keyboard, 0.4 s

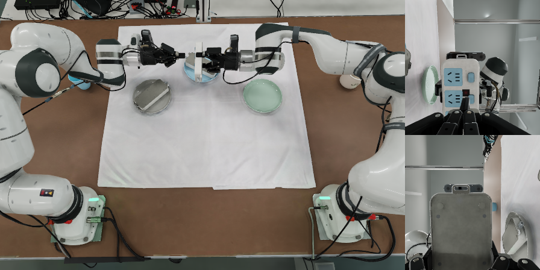R -30 847 666, -100 3 6, 3 100 2, 71. L -95 835 681, 100 -3 -2, -3 -100 1, 1. Camera 1033, -1 93 36, 100 1 0

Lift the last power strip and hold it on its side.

R> w1 x40 L> d1 x1
